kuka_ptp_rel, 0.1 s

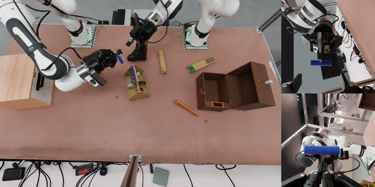R joints -26 35 52 -110 72 94 -49, 432 -84 407, -48 86 18, 6 24 -97, 5. L joints -35 -1 -21 -127 143 146 -50, 428 -28 416, 80 -59 -12, 2 22 -98, 78. Camera 836 32 936, -32 -1 -95, -2 100 0

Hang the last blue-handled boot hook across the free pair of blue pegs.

R: PTP_REL {A1 -0.06, A2 -0.82, A3 0.24, A4 0.46, A5 -0.20, A6 0.56, A7 -0.84}
R: GRIP(0.0)
L: PTP_REL {A1 0.29, A2 -0.23, A3 0.45, A4 0.23, A5 -2.94, A6 -0.01, A7 1.86}
L: GRIP(77.1)
